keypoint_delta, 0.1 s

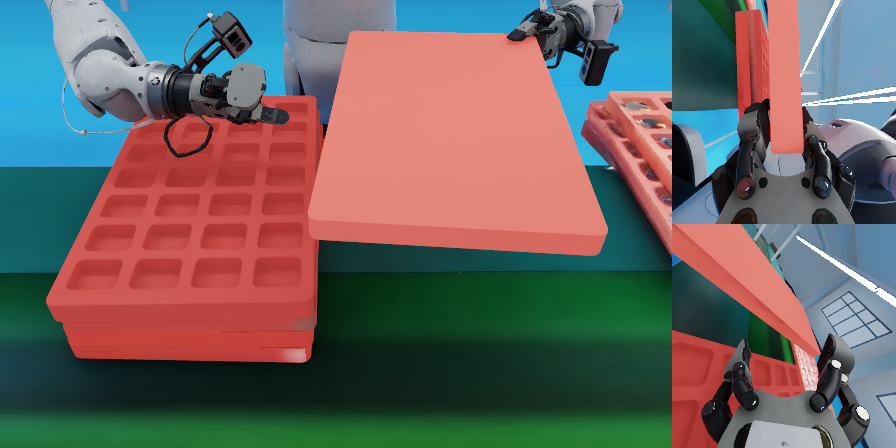R -81 366 686, 97 -3 -25, -18 -77 -62, 99. L 291 381 894, -76 0 -65, 0 -100 1, 34. Camera 602, 0 64 76, 100 0 0

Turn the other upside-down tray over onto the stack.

R509503495498512501509484524 L497500493495532506494465506
